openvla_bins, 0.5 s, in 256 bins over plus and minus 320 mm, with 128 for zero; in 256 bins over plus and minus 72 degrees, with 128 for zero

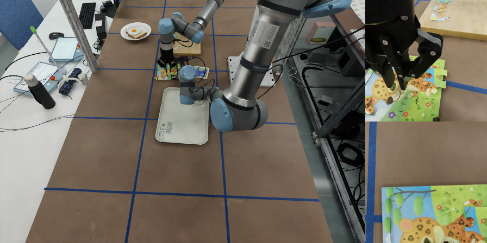R -90 -325 1419, 1 58 81, 100 -1 0, 21. L -17 -277 1392, -15 -13 98, 98 -18 12, 0. Camera 984, -1 -59 -81

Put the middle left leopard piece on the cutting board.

128 129 130 128 128 128 61 128 128 128 128 128 128 0
